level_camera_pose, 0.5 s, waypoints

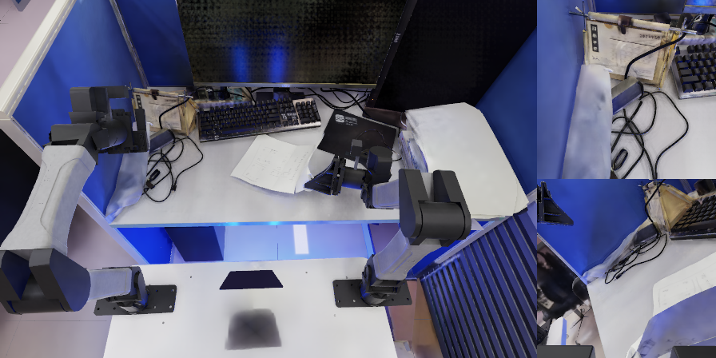R 133 755 474, -96 11 27, 28 60 75, 11. L -337 633 510, -3 68 73, 100 -1 6, 74. Camera 852, 2 84 55, 100 -2 0
R533689369404511527528560575011 L416658378497568573600499506074

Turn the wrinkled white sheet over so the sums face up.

R536694369403506525524556580000
